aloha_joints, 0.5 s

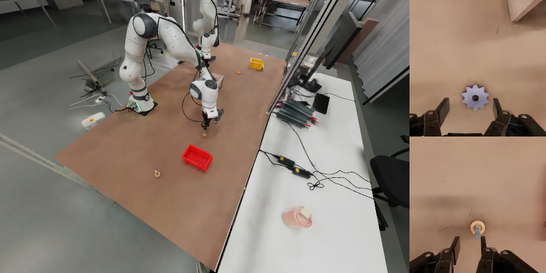R joints 31 27 -33 -117 22 138 -16, 594 -526 97, 0 0 -100, 2 -100 0, 35. L joints -32 6 -26 -157 8 161 -59, 205 190 55, 1 0 -100, -10 -100 0, 69. Camera 853 -1147 882, -23 55 -80, 88 46 6
[-0.559, 0.102, -0.449, -2.744, 0.144, 2.819, -1.030, 0.79, 0.537, 0.478, -0.568, -2.042, 0.385, 2.404, -0.279, 0.40]

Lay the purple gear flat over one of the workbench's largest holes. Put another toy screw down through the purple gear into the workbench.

[-0.614, 0.193, -0.382, -2.731, 0.291, 2.887, -1.160, 0.78, 0.502, 0.527, -0.536, -2.053, 0.418, 2.465, -0.323, 0.40]
